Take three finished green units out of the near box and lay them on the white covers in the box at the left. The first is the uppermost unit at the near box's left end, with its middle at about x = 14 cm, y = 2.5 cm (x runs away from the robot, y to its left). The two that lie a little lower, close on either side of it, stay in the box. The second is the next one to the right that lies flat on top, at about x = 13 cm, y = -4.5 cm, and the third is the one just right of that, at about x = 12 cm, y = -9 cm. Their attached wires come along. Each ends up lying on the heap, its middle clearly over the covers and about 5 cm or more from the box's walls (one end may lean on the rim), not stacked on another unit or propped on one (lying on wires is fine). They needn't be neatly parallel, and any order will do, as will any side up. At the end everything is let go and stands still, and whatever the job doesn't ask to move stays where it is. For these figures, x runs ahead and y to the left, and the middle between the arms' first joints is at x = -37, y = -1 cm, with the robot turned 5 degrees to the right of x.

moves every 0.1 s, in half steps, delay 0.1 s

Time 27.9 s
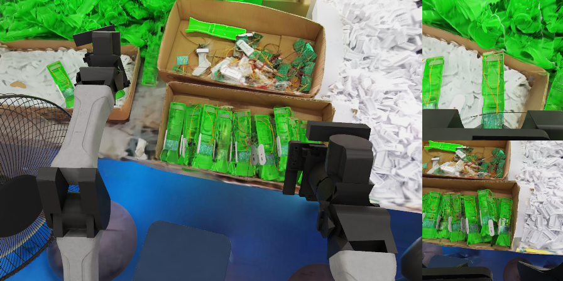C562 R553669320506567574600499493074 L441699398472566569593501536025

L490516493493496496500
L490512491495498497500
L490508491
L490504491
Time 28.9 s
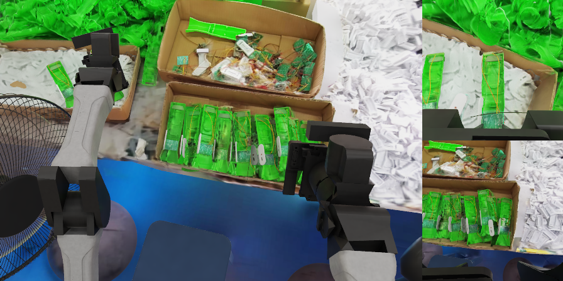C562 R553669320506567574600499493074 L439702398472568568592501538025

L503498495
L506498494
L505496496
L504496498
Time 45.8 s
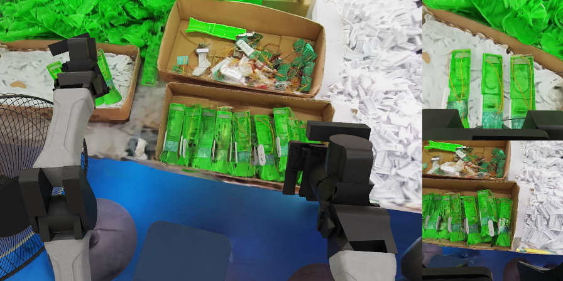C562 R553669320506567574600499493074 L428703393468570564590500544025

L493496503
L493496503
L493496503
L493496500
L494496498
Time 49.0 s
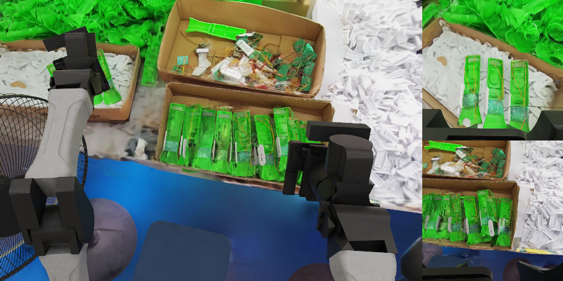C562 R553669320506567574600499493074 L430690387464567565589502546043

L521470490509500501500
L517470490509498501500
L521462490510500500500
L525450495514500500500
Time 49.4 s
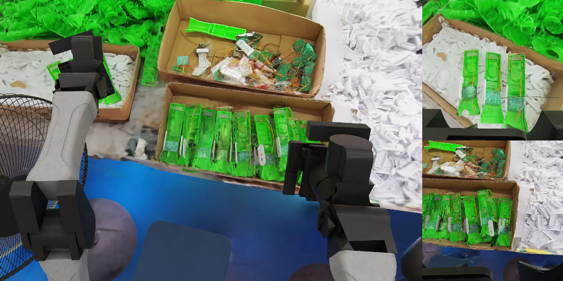C562 R553669320506567574600499493074 L432692384464568564588504547043

L523444498516502498500
L519448501514500500500
L514452505514500500500
L512458503513500499500
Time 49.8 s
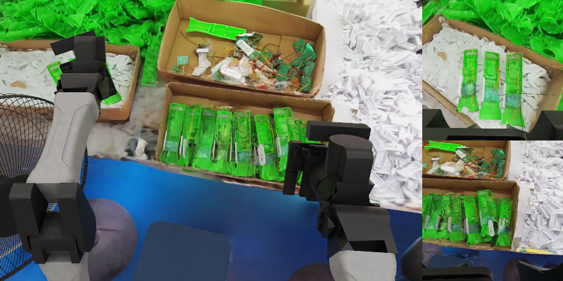C562 R553669320506567574600499493074 L433690383464568564588503547043

L514458505513502499500
L514458505513502499500
L512462503513502499500
L508470506510502500500
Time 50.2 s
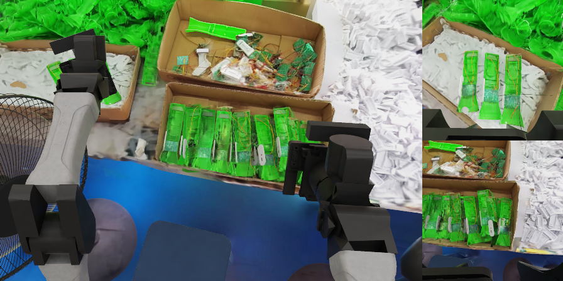C562 R553669320506567574600499493074 L434689383464567565588503547043

L504486505506500499500
L499502504
L499510502
L499510502
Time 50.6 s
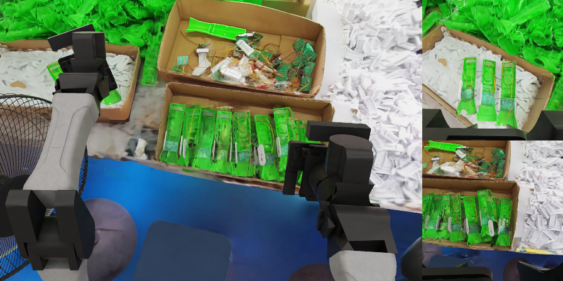C562 R553669320506567574600499493074 L435684384464563569589500546043

L499510502
L499510502
L499508502
L499508502
L499508502
L499508502
L500510500
L498512499
L498514499
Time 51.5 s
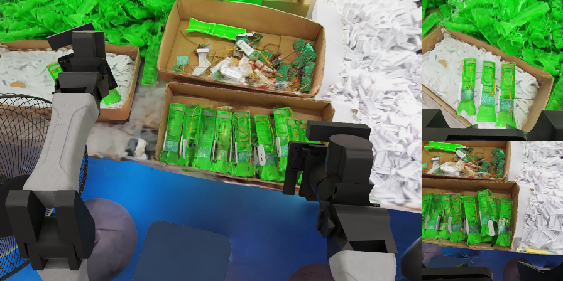C562 R553669320506567574600499493074 L435683384464563569589500546043

L498514499
L499512497
L499508497
hold
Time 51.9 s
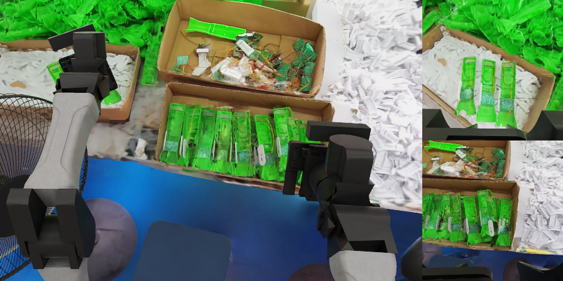C562 R553669320506567574600499493074 L435684384464564568589500546043

hold
hold
hold
hold
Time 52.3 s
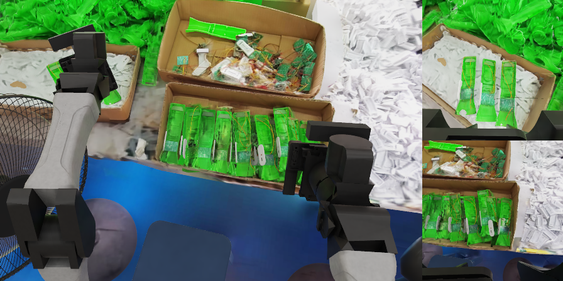C562 R553669320506567574600499493074 L435685384464564568589500546043

hold
hold
hold
hold
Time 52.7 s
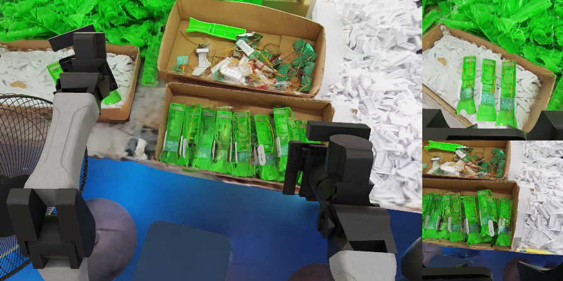C562 R553669320506567574600499493074 L435685384464564568589500546043

hold
hold
hold
hold
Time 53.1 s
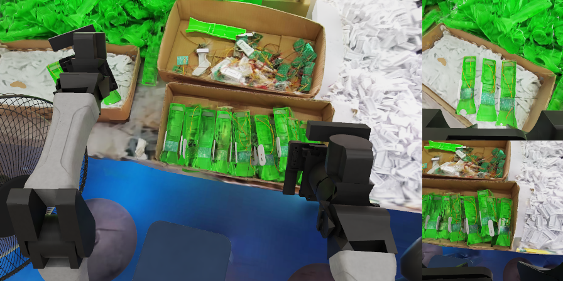C562 R553669320506567574600499493074 L435685384464564568589500546043

done
